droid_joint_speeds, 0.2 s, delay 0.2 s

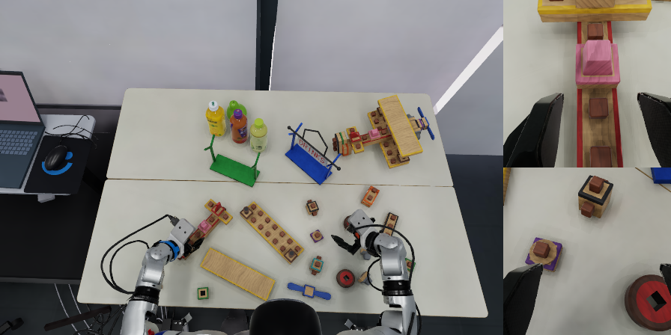R joints -26 -47 2 6 16 36 55, 326 -205 78, 54 53 -65, 70 -71 -1, 81. L joints -13 68 -10 5 -42 22 -38, 305 236 60, 58 -47 -66, -64 -77 -2, 48. Camera 41 49 1048, 44 2 -90, 2 -100 -2

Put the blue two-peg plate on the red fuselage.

[0.00, 0.00, 0.00, 0.00, 0.00, 0.00, 0.00, 0.01, 0.80, 0.47, 0.49, -0.10, 0.03, -0.31, -0.17, 0.35]
